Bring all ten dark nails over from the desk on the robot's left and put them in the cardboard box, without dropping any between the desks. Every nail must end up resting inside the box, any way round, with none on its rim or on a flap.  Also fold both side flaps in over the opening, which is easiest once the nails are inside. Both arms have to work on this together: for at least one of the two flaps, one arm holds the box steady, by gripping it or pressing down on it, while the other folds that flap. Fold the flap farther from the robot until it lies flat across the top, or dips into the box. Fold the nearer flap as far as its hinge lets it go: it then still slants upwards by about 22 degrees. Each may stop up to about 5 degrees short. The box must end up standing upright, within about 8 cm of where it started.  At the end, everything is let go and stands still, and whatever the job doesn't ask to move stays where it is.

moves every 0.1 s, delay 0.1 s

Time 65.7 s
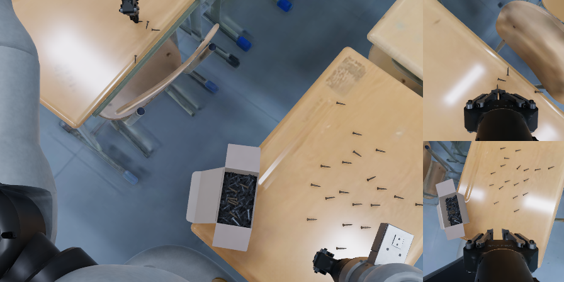C573 R550724264492597524590517460020e601664169 L454757407504600500509500400005e438614349

L496501498
L497500499
L497500499
L498500500
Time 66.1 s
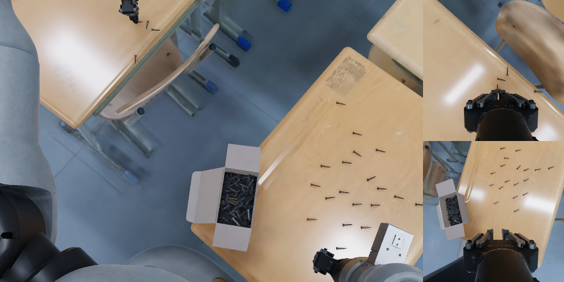C573 R550724264492597524590517460020e601664169 L453757407504600500509500400005e438613349

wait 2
L499493500
L499485500
L504470496
L506460490499501499496
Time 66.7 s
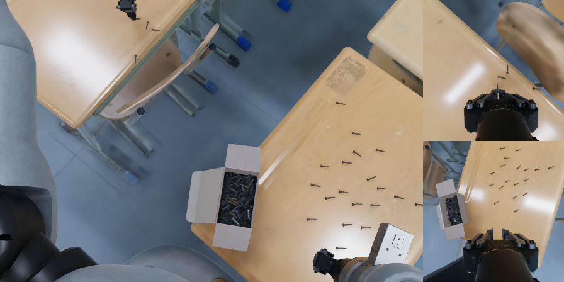C573 R550724264492597524590517460020e601664169 L452751407503600500509500400005e435607347

L517459473499503497496
L525463456499504497496
L533478440498506497496
L536491436498507497496e482479489
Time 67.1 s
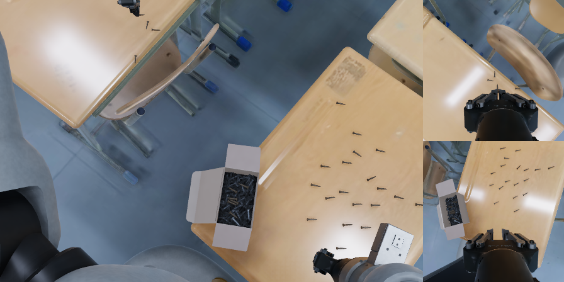C573 R550724264492597524590517460020e601664169 L459736397506600501505501400005e429594344

L535500432497507498496e486488492
L538500434498507497496
L538499435498508496496
L537499434498509496496
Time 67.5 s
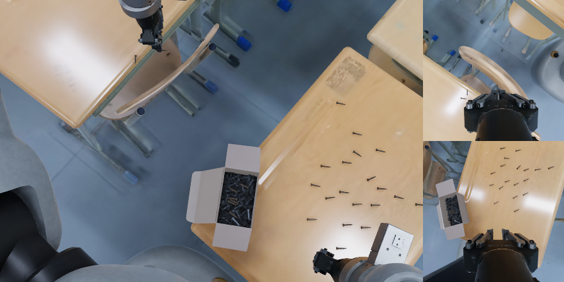C573 R550724264492597524590517460020e601664169 L475735370510600499495500400005e425587340

L536499435498509496496
L536498435498509497496e519491500
L535498436498508497496e526491502
L535499435498509497496
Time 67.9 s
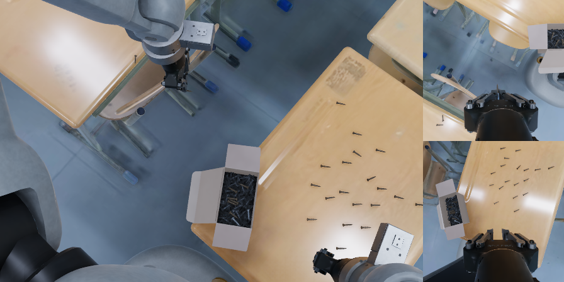C573 R550724264492597524590517460020e601664169 L488735349513599497485499401005e429585340

L533500435498509497496
L533500435499508497496
L533501435499507497496e542501503
L533501434498508498496e551501501
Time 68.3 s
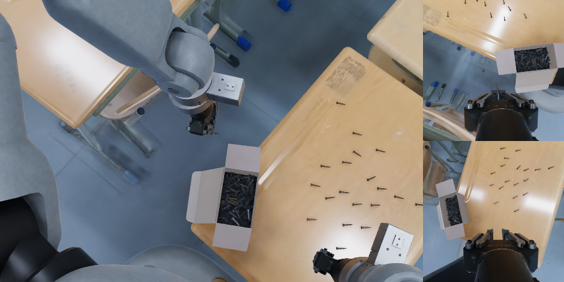C573 R550724264492597524590517460020e601664169 L502735325518598495475500403005e440586342

L529506443498507498496
L526511449498506498496
L518518463499505498496
L514522474499504498496e536518499
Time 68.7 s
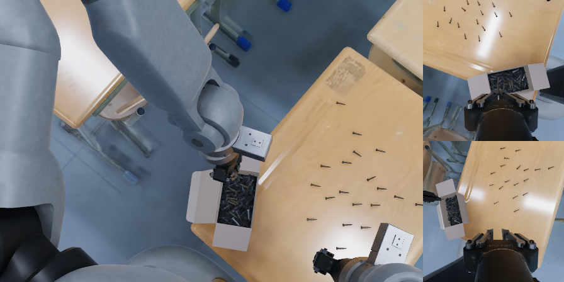C573 R550724264492597524590517460020e601664169 L514738304520598492466499406005e458590343

L506519488e526512498
L503513498
L501507501
L501502500
